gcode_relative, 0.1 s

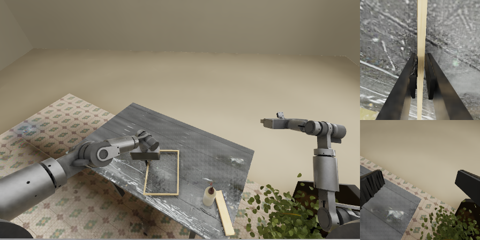R 718 -512 321, 75 -1 -67, 0 -100 1, 96. L 614 200 30, 1 0 -100, 0 -100 0, 9. Base. Camera 61 0 1017, 69 0 -72, 0 -100 0

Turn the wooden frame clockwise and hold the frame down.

T1 G91 G1 X-0.4 Y0.1 Z0.8
T2 G91 G1 X-0.7 Y-2.0 Z-0.3 A0.0 B0.1 C-0.6 S3.2
